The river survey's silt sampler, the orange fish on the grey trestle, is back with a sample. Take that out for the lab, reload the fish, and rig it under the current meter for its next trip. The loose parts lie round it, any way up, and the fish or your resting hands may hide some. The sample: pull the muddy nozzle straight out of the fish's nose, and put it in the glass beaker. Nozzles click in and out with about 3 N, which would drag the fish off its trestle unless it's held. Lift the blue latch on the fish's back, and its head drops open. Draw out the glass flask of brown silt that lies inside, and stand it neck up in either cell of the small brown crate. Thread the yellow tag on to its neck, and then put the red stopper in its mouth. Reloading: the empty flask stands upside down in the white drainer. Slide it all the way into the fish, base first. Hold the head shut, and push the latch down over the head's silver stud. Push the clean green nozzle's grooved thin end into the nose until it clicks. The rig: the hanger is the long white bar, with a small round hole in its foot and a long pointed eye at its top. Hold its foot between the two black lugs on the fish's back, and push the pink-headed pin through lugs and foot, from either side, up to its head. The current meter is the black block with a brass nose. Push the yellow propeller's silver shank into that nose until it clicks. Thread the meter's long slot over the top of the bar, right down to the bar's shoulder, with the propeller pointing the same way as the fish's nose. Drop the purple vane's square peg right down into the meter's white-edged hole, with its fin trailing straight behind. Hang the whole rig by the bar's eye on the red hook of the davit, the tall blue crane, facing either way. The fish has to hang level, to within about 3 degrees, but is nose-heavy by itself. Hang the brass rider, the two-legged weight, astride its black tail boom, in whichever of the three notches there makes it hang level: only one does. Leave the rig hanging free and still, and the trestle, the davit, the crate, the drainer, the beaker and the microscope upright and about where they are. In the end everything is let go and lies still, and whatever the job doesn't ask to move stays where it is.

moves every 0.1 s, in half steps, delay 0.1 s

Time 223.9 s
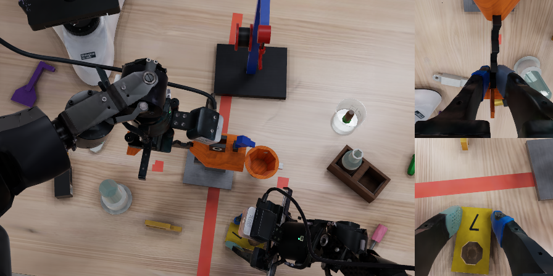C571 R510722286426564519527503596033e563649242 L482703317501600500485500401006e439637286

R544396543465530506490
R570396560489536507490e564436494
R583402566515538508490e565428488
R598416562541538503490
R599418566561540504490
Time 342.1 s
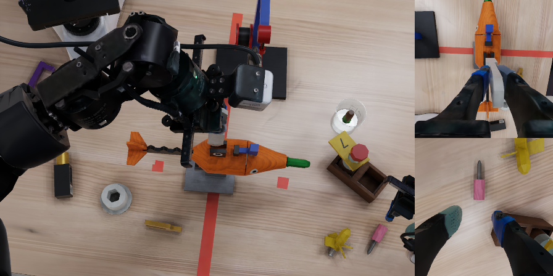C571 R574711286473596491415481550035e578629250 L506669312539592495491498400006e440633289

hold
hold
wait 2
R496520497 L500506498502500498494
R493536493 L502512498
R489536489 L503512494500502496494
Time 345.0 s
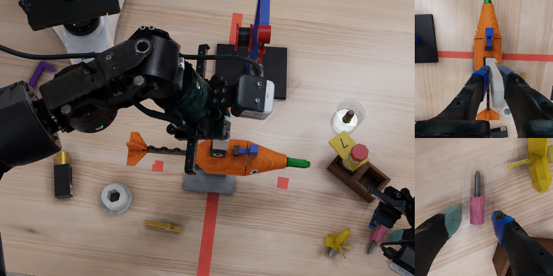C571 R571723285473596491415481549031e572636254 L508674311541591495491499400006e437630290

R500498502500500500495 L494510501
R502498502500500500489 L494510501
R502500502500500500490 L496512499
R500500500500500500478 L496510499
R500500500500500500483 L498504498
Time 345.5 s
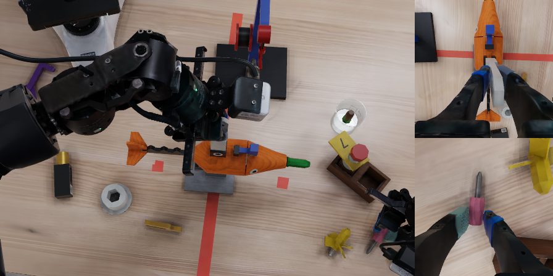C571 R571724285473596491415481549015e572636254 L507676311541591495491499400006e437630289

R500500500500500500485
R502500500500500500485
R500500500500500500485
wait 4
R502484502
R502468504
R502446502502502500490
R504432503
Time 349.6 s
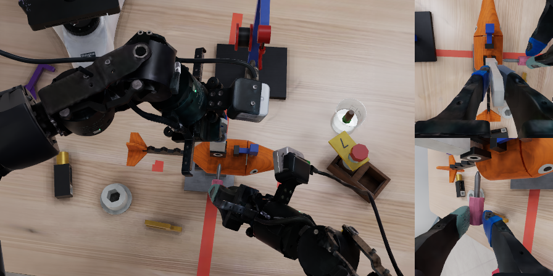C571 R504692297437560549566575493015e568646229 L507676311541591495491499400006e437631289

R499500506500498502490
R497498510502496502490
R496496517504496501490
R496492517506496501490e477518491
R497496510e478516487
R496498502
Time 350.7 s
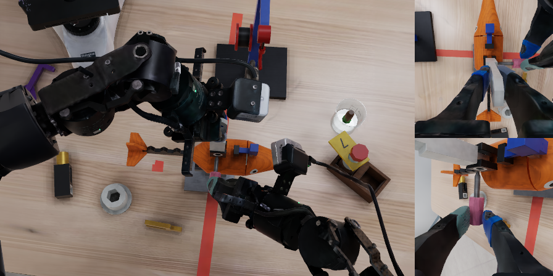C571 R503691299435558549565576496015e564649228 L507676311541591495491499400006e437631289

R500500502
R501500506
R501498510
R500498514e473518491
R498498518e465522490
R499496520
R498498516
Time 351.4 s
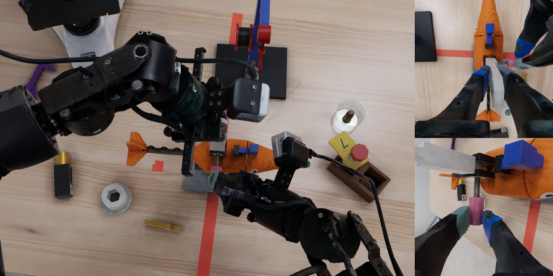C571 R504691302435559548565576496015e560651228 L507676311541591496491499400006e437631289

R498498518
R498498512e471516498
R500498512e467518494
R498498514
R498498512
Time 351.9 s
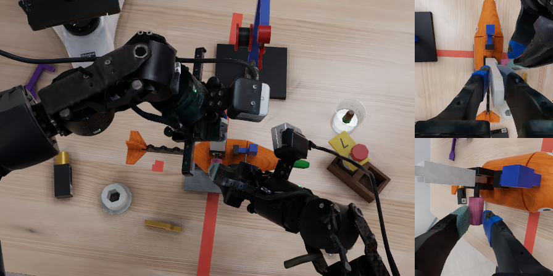C571 R504691305435558548565576496015e557654229 L507676311541591496491499400006e437631289

R499498510
R499498506
R499498504e486506498
Re486506498
R499496504
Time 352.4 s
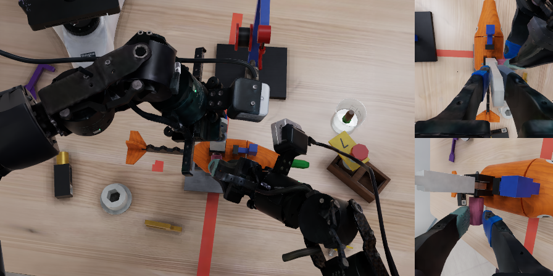C571 R504691306435559548565576497015e555654229 L507676311541591496491499400006e437631289

hold
hold
R500498504
R501498506
R500498504
hold
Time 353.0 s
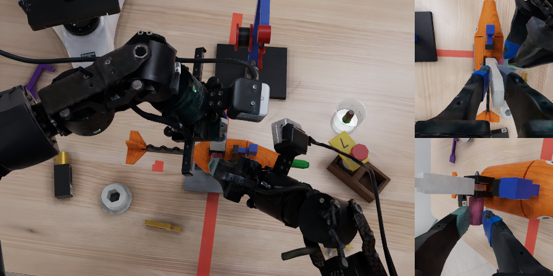C571 R504691306435558548565576496015e554655229 L507676311541591496491499400006e437631289

R500498502500500500514
R500498502500500500512
R500500502500500500509
hold
hold
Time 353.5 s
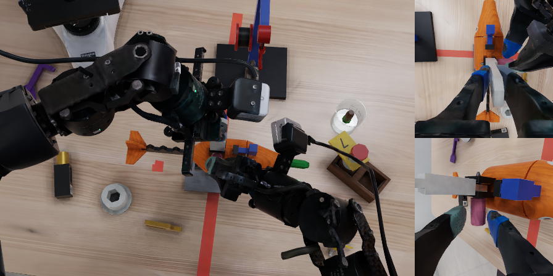C571 R504691306434558548565576496025e555654228 L507676311541591496491499400006e437631289

hold
R520486485
R537470473
R546466466e515486456
R544472462e506488453
R546498466497508488500
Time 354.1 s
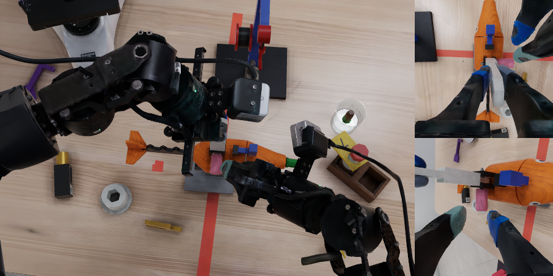C571 R511684302434557549564576496025e557652223 L507676311541591496491499400006e437631289

R550524466495514478500
R575552454494524465505
R596564444493528457505
R610576430488532451506 L506500499501498510494
R616580425485534447500 L514500498502498520494
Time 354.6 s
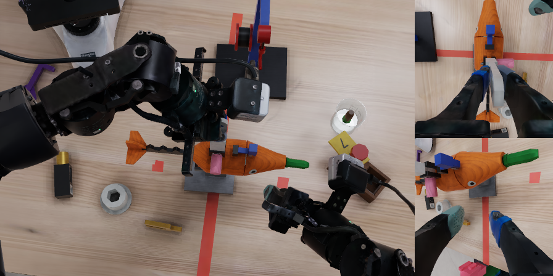C571 R529693294462573557580557481031e558647212 L507676311540591496491499400006e438630289

R606576426486532451505 L518502500503500524494
R594570432489530457500e471490459 L516502500503500522494
R572554445490524467500e468498472 L512502500503500522494
R549540458491520479500 L512502499503500522494
R524520479497510488500 L508502499501500512518
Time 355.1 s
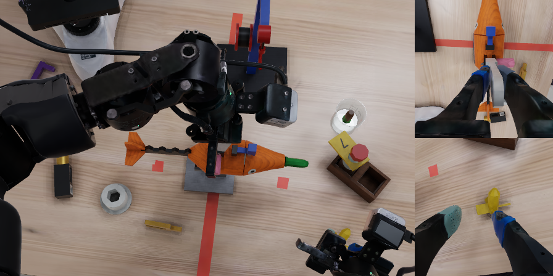C571 R554709280509583555587520456036e555643202 L510677311520598498492500400006e447628293

R509508489 L504500500500500504518
L500500502500500500513
hold
hold
hold
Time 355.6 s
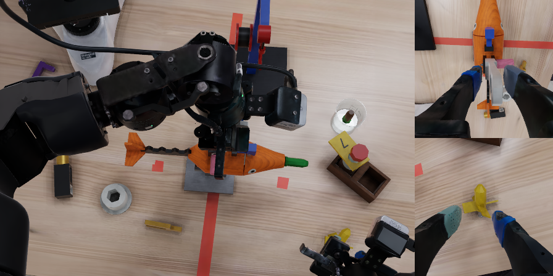C571 R555710279511583554587518454036e554644202 L510677311518598498491500400023e449628294

hold
L494488503
L488476503
L478460505
L474450505
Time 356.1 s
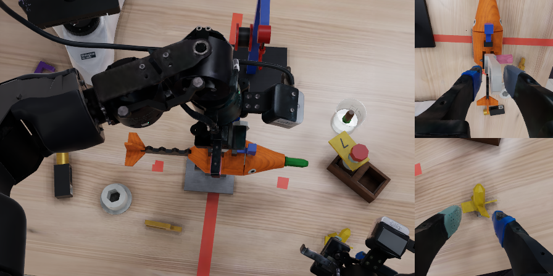C571 R555710278511583554587518454036e554644201 L508673311517598497491498400023e446626294

L457450509
Re488504498 L441456511504498500500e443462497
Re486506498 L426502501513472490500e407494469
L422546488522448481500
L411580463521436477509
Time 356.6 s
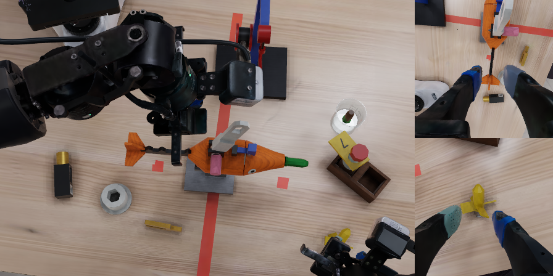C571 R555710278512583554587517454036e552644201 L492670313524597511512508401023e431622287

L416586456525432473509
L414588454523430473508
L411590453521430473500e435518379
L406590457523428475507e456516389
L402592458523426475505
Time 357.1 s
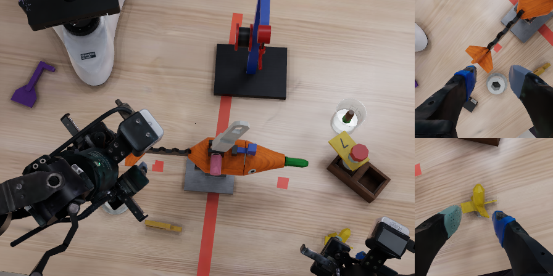C571 R555710278512583554587518454036e552644201 L471690307528581552573517434037e410630261

L398594458521426477507
Re488504498 L400596458521426477505
Re488504498 L408590461521430477506e528560404
L413584463520434479500e544562400
L426564471514448484500
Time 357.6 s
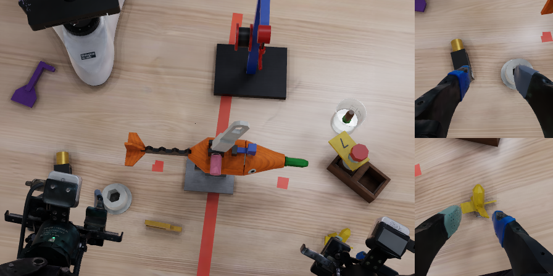C571 R555710278512583554587517454036e551644201 L448711300502562579600503495047e411639242

L444548475509462491500
L472522489505482495500
L491508495
hold
hold
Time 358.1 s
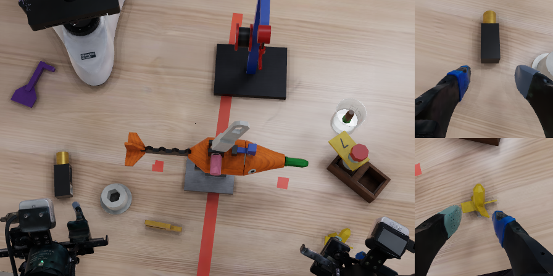C571 R555710278512583554587518454036e550645201 L441717297492559580599499511047e417645234

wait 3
R502514514 L500514512
R503526522 L499524524
R503526528 L500524530
R499520526 L501520522
R499512522 L502516514500502502500
R498510518 L501512512
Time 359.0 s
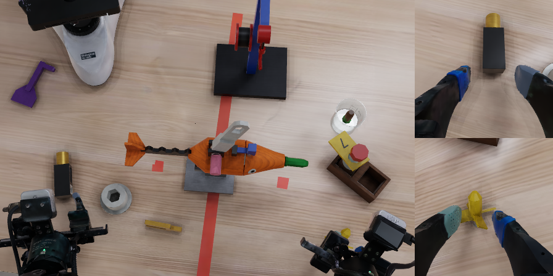C571 R556715282512584553587517453036e550648205 L440722302491558581599499512047e420648236

R500512514 L501510512
R500512512 L502510514
R500512512 L502510514e514510498
R500512514 L501510512e514510498
R500510512 L497508510
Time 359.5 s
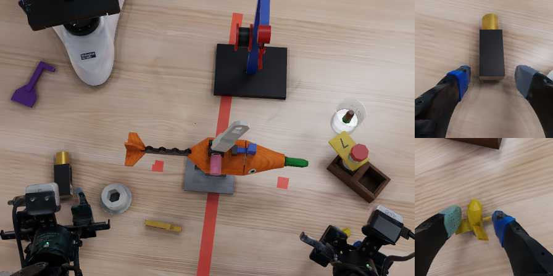C571 R557719284512584553587517453036e549650208 L440724305492558581599499511047e422650237

R499504510 L499508504
R497500506 L503502506
R497500504 L502500504
R497500504 L502500504
R499500504 L504500503
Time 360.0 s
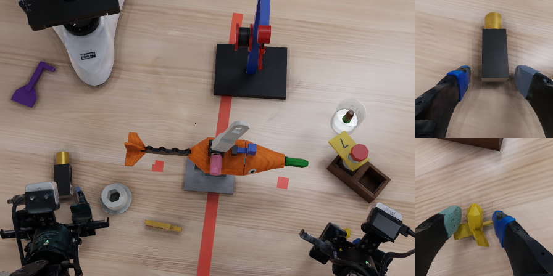C571 R557719285512584553587517453036e549651209 L439725305491559580599500511047e423650237

hold
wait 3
R502496502
R506494503
R506496503500500500463 L500500500500500500460
R502498502500500500463 L500500500500500500460
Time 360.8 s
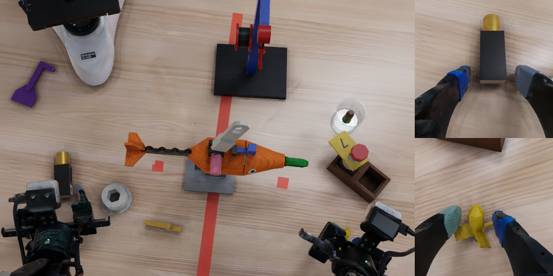C571 R557719285512584553587517454021e549651209 L440725305491559581599499511033e423650238

R502498502500500500478 L500500500500500500467
R502498502500500500485 L500500500500500500474
R502498502500500500485 L500500500500500500474
R502498500500500500485 L500500500500500500474
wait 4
R502486500 L496484499
R502474498 L494470499
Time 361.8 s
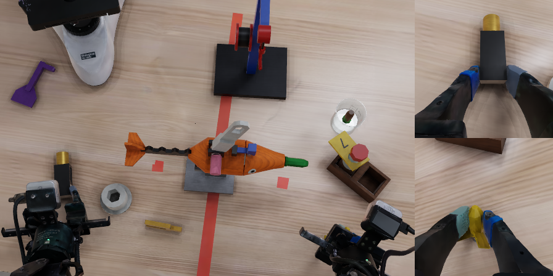C571 R556718286511584554587518454015e550650209 L441725305492559580599499511026e421649237

R502452498 L496446500
R500436496 L500428502502500498490
R483418522508498519490 L539412503506510467490
R465408545517496538490 L571404503511516440490
R461398561524494545490 L587400501512522436490e473456475
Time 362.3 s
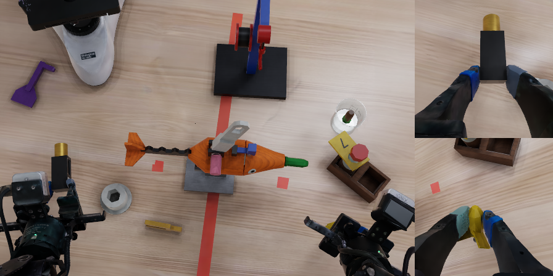C571 R552701290498582558583533456015e553648207 L447707305508557581597478506026e414641235

R458394566527494551490 L591398501514526438490e481466476
R458390570529496553490 L595400500517536462490
R458390570527496553490 L599404500520544485490
R457392572527496553490 L607404499524550497490
R457392574527498553490e458542568 L605404501527550503490
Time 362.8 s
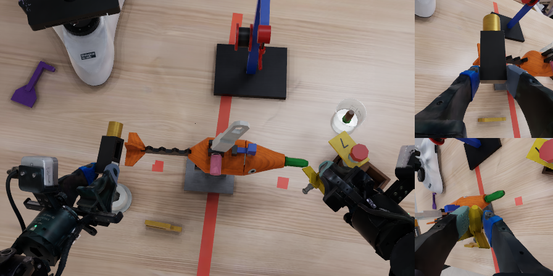C571 R540675305460557571558576472015e552652215 L471684306549539577584454470026e409635236

R457390574527496555490e445544579 L605404501527550505490
R451384577530498559490 L607402501527550503490
R444398565524494529490 L599406500526546501490e516528534
R434416553518490502490 L593412500526544501490e523534537
R438438536514488486490e474508566 L570432499520534500490
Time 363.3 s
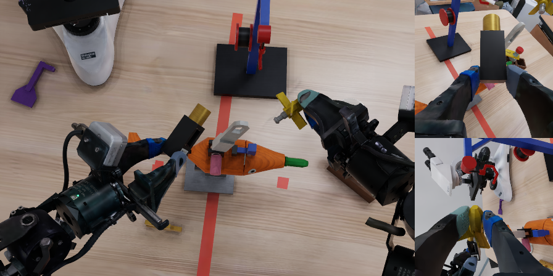C571 R529655319442530576532594488015e545658229 L494665305575530559566467432026e410637244

R451454524511490478490e477504555 L551444502516524500490
R471470514507494489490 L526472499508512501490
R485484506504496498490 L512484499504504498490
R496498502 L504494498
L504494498
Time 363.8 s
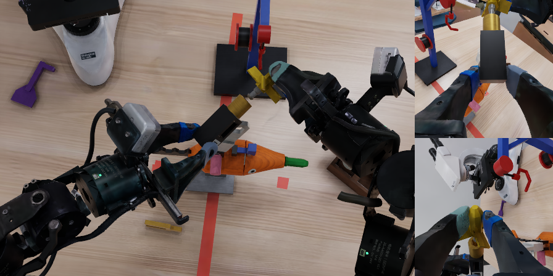C571 R522647323441531575543590496015e543658238 L503656305582526550556474421026e413641249

L502494500
L502494500
L502496500
hold
hold
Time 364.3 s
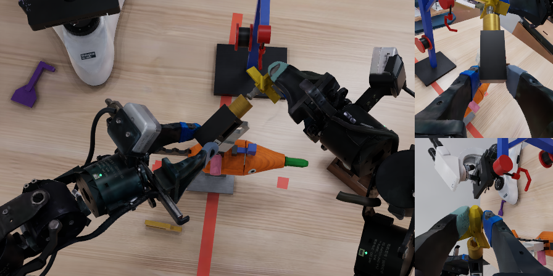C571 R521647323441531574543590496015e543658238 L503656305583526550556474421026e413641249

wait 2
L497502504502502500490
L493506507502504502490
L491510509502504504490
L491510509502506504490
L491510509502508504490
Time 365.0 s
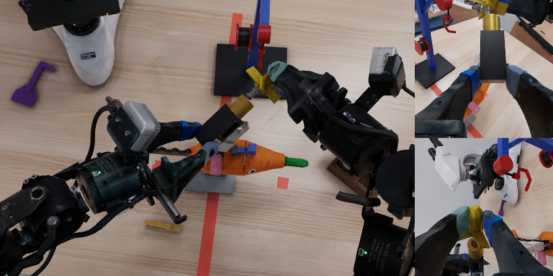C571 R521647323441531575543590496015e543658238 L503657306585525547552476418026e413641250

L491506507
L493502507
L496502502
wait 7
R498502498
R496502497
R491506495
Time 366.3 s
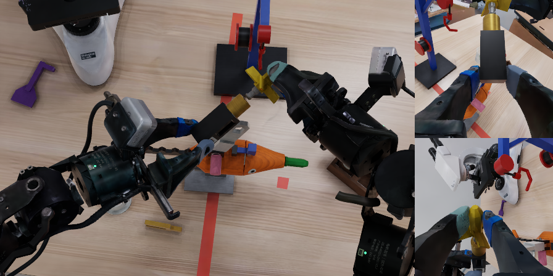C571 R520647323441531574542590496015e542658238 L502657307585525546551477417026e413640251

R491508495
R489510491
R487508490
R487508490
R482510486
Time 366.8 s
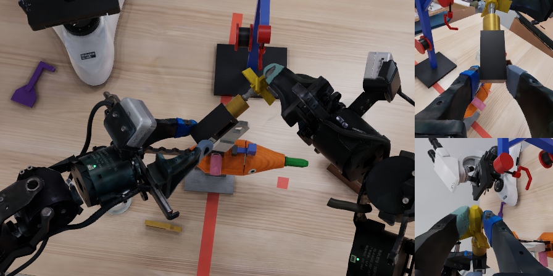C571 R520648323444531577543590495015e541659236 L501658307585526546551477417026e413640251

R478510485498494502490
R478508485498492502490 L500496502
R478508485496492502490 L502496502
R476508483496490502490 L502494502
R474508485497490504490 L502494502
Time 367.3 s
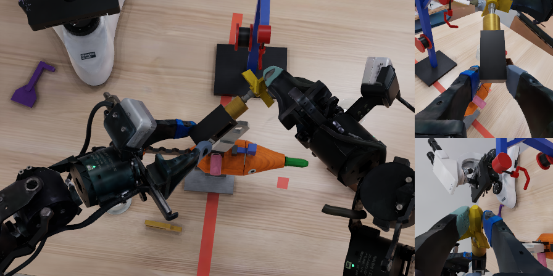C571 R520648322446531578544590495015e540659235 L501659306585527545551477417026e412640251

R474508485497490504490 L502494502
R474508485497488504490 L502494502
R474508485497488504490 L502494502
R476508485495488505490 L502496500
R474508483495488505490 L502496500
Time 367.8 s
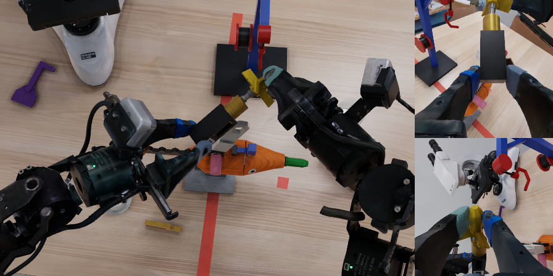C571 R520648322446530579544590496015e540659234 L501658307585527545552477417026e412640251

R474508483495488505490 L502496500
R474510483495488505490
R474510483495488505490 L502496500
R474510483495488505490 L502496500
R474510483495488505490 L502496500
R474510483495488505490 L502496500
R474508485495486505490 L502496500
R483506490494486503490 L502496500
R489502495494488503490 L502496500
R496502497495488505490
R498502498495490505490
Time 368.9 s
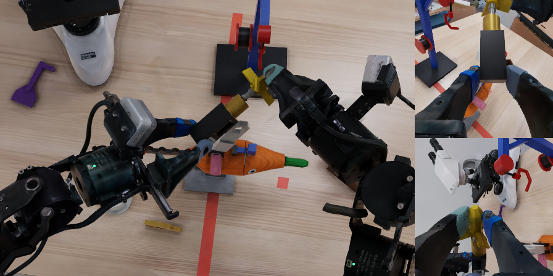C571 R520647323445530578544590497015e540659235 L501658307585526546552477417026e412640251

R498506496496494500490
R497508494
R499510494
R499512492 L498504500
R501510496 L498506498
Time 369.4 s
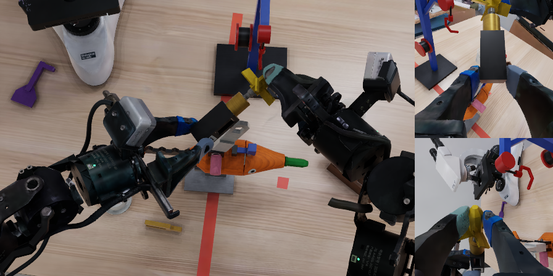C571 R519648322441530575542591497015e541659236 L502657307585525546551477417026e413640251

R504508498 L498508498
R500506498 L498508498
R496504497 L498506500
R495506495 L498506500
R495506495 L498504500
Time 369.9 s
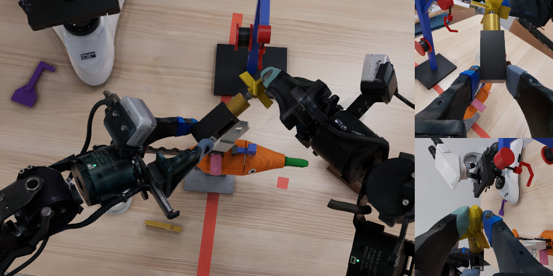C571 R519648322441531575542590496015e541659236 L502657307585525546551477417026e413640251

R498506496
R498504498
R500504498
R500504498
hold
hold
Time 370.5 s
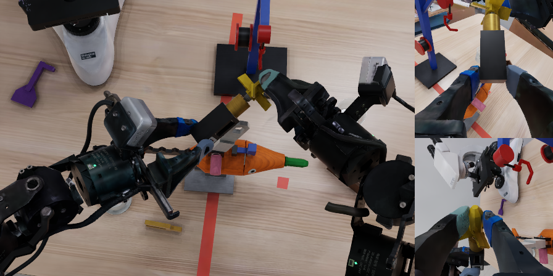C571 R519649322442531575543590496015e541659235 L502658307585526545551477417026e413640251

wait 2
R496504497
R491504493
R491504493
R487506492
R487506492
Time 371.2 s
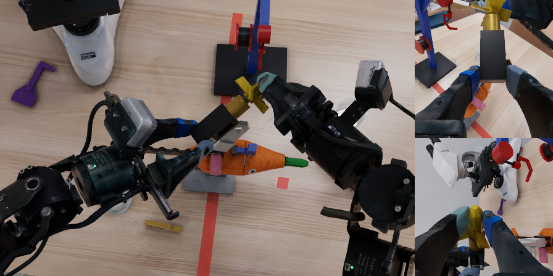C571 R517650320442531575543590496015e540659234 L502658307585526545551477417026e413640251

R491504495
R493502495
R493502495
R493502495
R493502495
R493502495
R494502497
R494500497
R494500497
R494500497
R496500497
R496500497
R496500497
R496500497
R496500497
R496500497
R496500497
R496500499
R500500500
R504500501
hold
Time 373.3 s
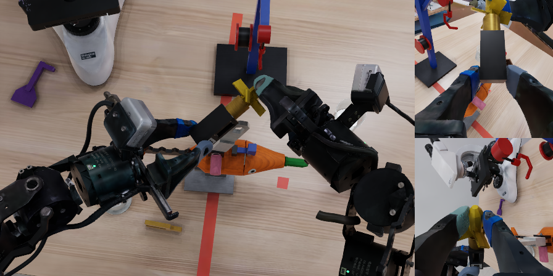C571 R517650320443531576543590496015e539659233 L502658306585526545551477417026e412640251

hold
L500500500500500500514
L500500500500500500507
L500500500500500500505
R516496512504508498490 L501516490495502505500
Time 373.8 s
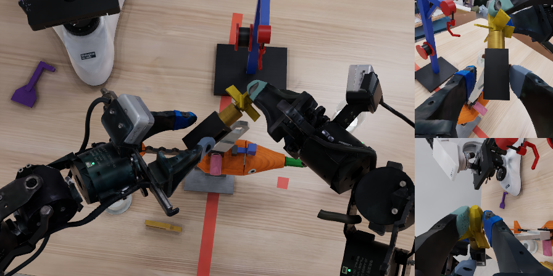C571 R515650319438531572542591496015e540659233 L502656308585523547552478417034e413640251

R513498510504508498490 L501514492
R509498507 L499510494
R504498503 L500506496
R504498501 L501504496505500491500
R504500501 L503504496510496483500
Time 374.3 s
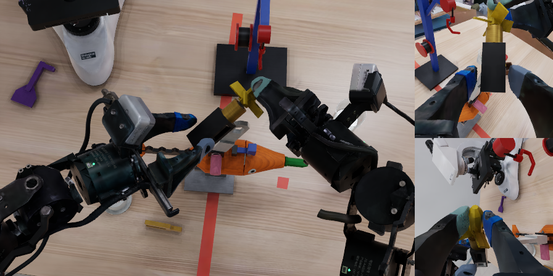C571 R516650320441531574543590496015e540659233 L502656307586521547551478417033e413641250

L501506496514492470500
L500504496519492461500
L498510496521490459500
L500510498523488457500
L500508498525486455500
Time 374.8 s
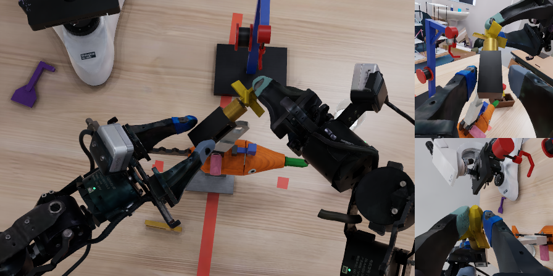C571 R517650320441531575543590496015e540659233 L502654307581480555550477417033e420648245

L498508500525486457500
L500510500523490461500
L500508502522490463500
L500506504517492472500
L502506502512496480500
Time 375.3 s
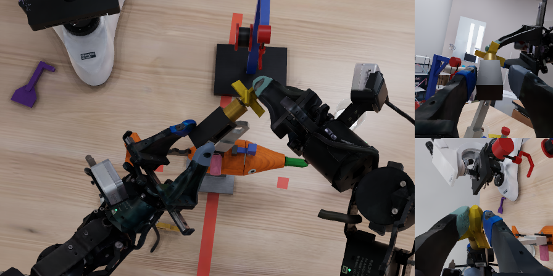C571 R517650320441531575543590496015e540659233 L501654307563445554551477417033e433657244

L500502502507498489500
hold
hold
hold
hold
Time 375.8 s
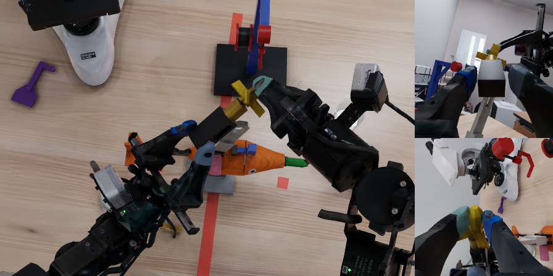C571 R517650320441531575543590496015e540659233 L501655307558438553551477417033e438659246

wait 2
L500506498501498496500
L500510498505496491500
L502514498505496489500
L502514500505496489500
L502512500503498496466
L500506502500500500466
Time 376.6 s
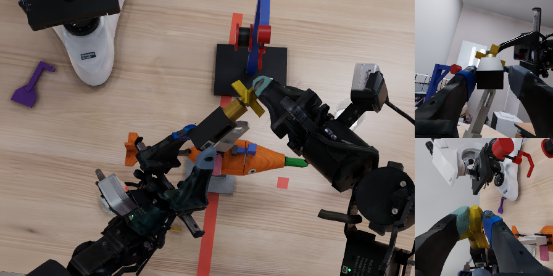C571 R517650320441531575543590496015e540659233 L501657306551431552551476417027e443660248

L498502502500500502473
L498502500500500500473
L500502500500500500473
L500502502
hold
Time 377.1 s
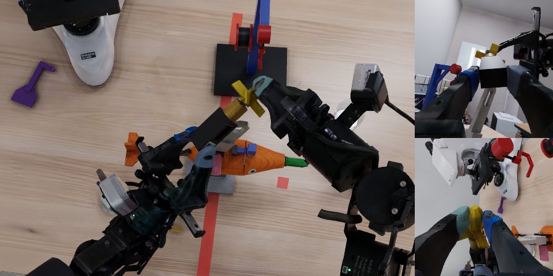C571 R517650320441531575543590496015e540659233 L501657306551431551551476417027e443660248

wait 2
R496500499
R491502495
R494502497
R494500497
R494500497500498502514
R494500497500498502512
